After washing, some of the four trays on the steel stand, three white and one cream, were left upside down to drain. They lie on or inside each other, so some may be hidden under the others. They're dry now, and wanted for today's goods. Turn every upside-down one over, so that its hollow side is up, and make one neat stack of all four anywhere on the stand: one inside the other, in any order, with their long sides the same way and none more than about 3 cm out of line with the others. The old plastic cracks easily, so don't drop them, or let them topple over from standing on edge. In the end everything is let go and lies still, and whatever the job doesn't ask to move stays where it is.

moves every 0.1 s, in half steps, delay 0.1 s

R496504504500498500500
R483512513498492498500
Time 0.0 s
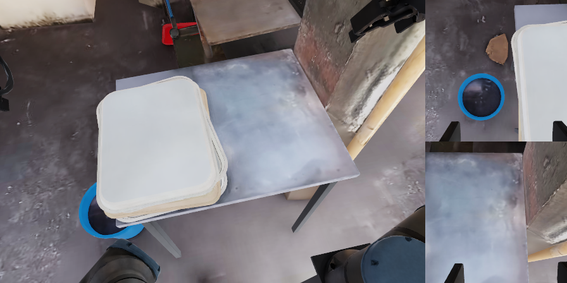C556 R569576362490587549597499522088 L389579327492588546599500517087

R462528525496482496500
R443544538494470496500
R424562546494462496500
R412576553494454494500
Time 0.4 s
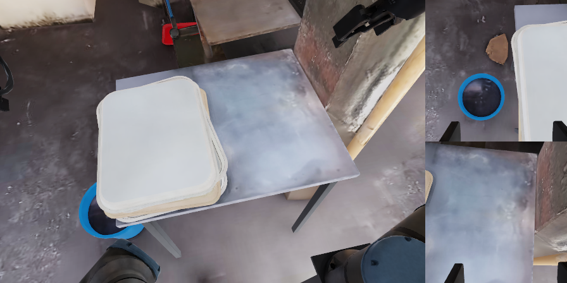C556 R562582367486588546594497535088 L389579327492588546599500517087

R400590554494448494500
R394604552492440493500
R388616548494436496500
R386626541496434496500
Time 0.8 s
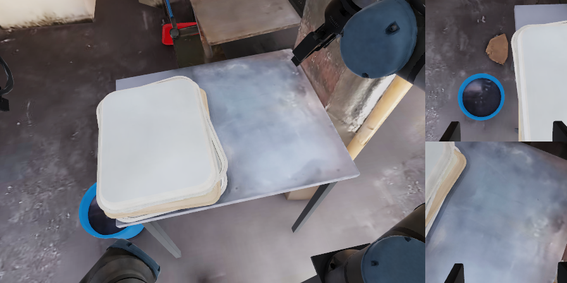C556 R544599377475590535576496564088 L389579327492588546599500517087

R387634533498432500500
R394638522498432502500
R401640512500432504500
R408636501502434504500
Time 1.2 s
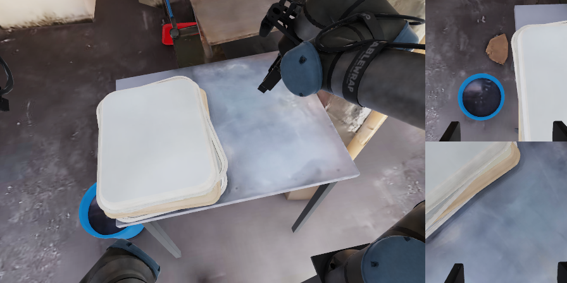C556 R521626383462591519537497593088 L389579327492588546599500517087

R416632492502436506500
R427624482503440508500
R438616477503446510500
R448602474505452510500
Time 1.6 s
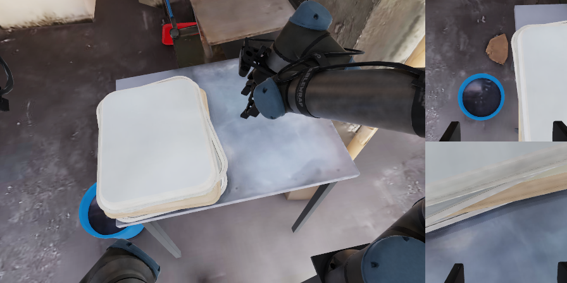C556 R507649381453588504499495600088 L389579327492588546599500517087

R458586475503458510500
R468570477503466510500
R477552480501476508500
R487532487502486504500
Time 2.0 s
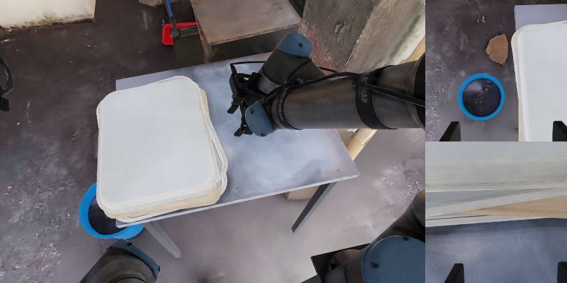C556 R501662377448585495479493597088 L389579327492588546599500517087

R494514494502494500500
R498504500
hold
hold
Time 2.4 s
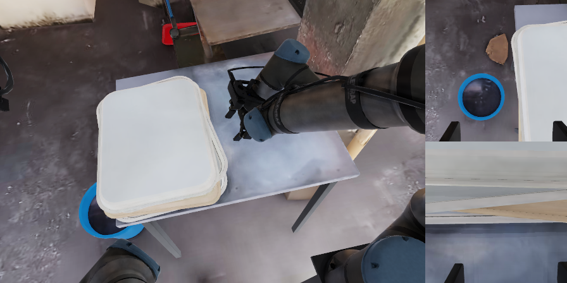C556 R500665376448585493475492596088 L389579327492588546599500517087

hold
R490508497
R482516495
R477524492500500498500
R479524492500500496500
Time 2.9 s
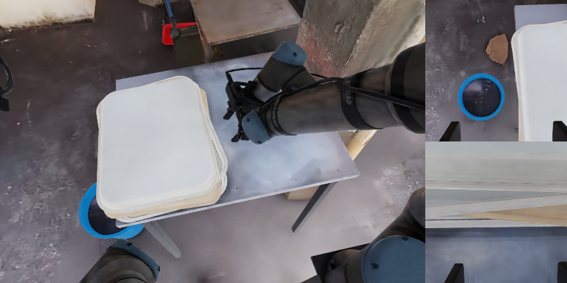C556 R498666375448585494475492596088 L389579327492588546599500517087

R480522494
R480522494500500496500
R480522494
R476524494
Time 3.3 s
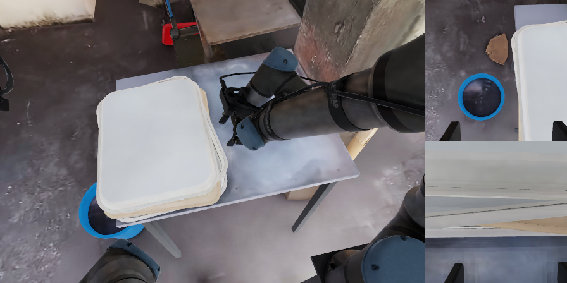C556 R495670374450586494475492596088 L389579327492588546599500517087

R476522494500500498500
R480520494
R482512497
R484508499
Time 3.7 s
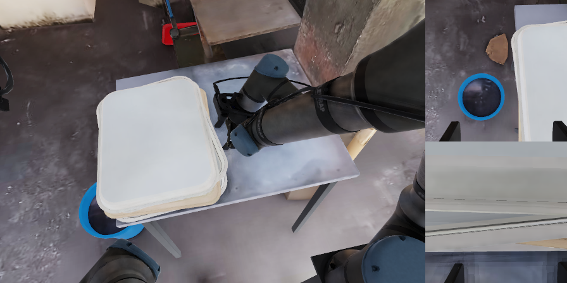C556 R491674373451587494474492596088 L389579327492588546599500517087

R484504499
R486502497
R488500497
R488500497
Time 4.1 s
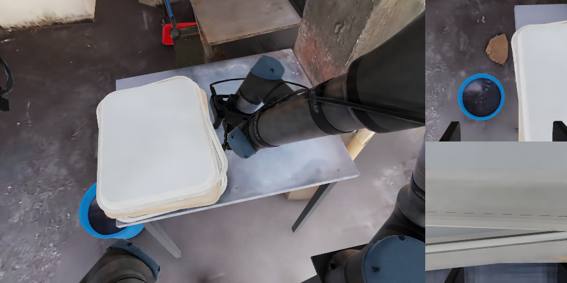C556 R488675373451587494475492596088 L389579327492588546599500517087

R484500499
R480500498
R476498496
R474498496
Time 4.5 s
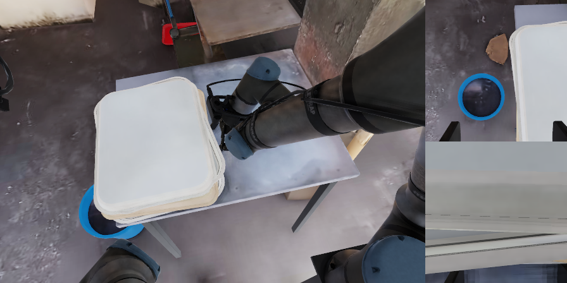C556 R485675372451587494475492596088 L389579327492588546599500517087

R468498496
R466500495
R464500493
R466500493
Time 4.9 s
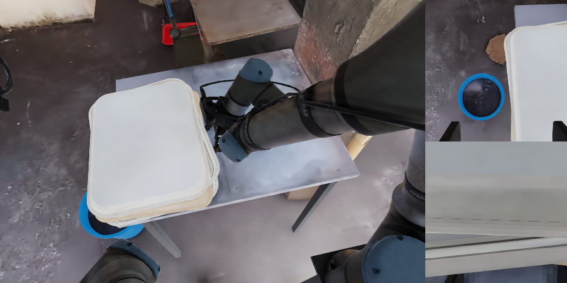C556 R480675371451587494475492596088 L389579327492588546599500517087

R476498496
R476498496
R472498496
R464500493
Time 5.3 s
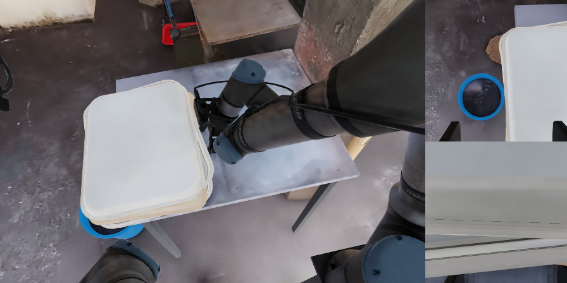C556 R476675370451587494475492596088 L389579327492588546599500517087

R468500496
R476500496
R482498497
R498496500502502494500
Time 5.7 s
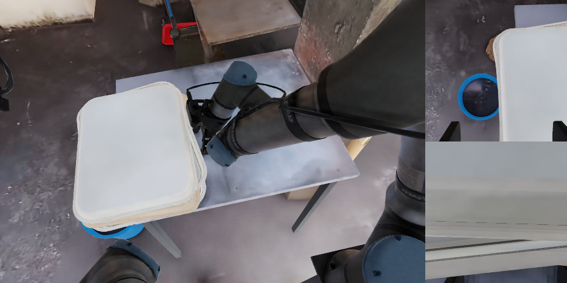C556 R471675369451587494475492596088 L389579327492588546599500517087

R512492503505502486500
R520476504508500473500
R518462501511496465500
R508450501511494459500
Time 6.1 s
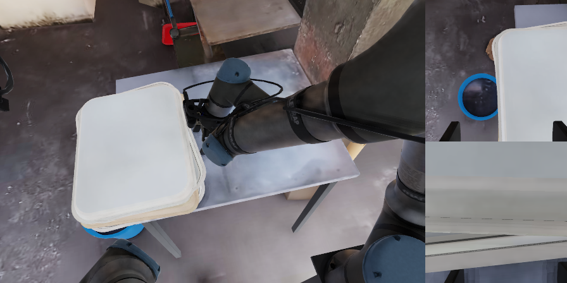C556 R473673369461592497474492596088 L389579327492588546599500517087

R502448498513492459500
R494450498513492461500
R496456498513494463500
R492476499508498477500
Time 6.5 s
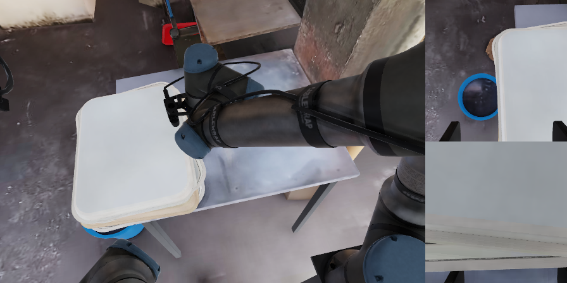C556 R474664369487599503467492594088 L389579327492588546599500517087

R488488497503498490500
R482498497
R480500494
R478502494
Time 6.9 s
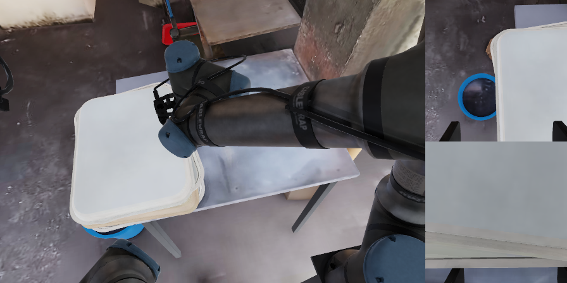C556 R472662369494600506466493594088 L389579327492588546599500517087

R478502494
R490496497502500498500
R502492500
R508478501502506494500
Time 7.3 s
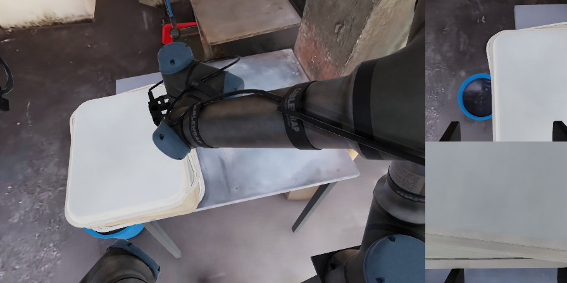C556 R469661368494600506466492594088 L389579327492588546599500517087

R506466498503510492500
R498470498502512494500
R490486497502508498500
R488498497
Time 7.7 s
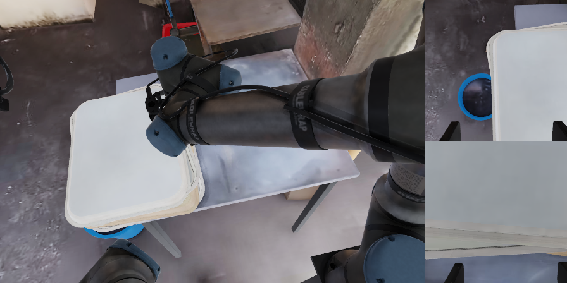C556 R470657368498600508471492595088 L389579327492588546599500517087

R488500497500504500500
R490500497
R490500499498506500500
R490502497
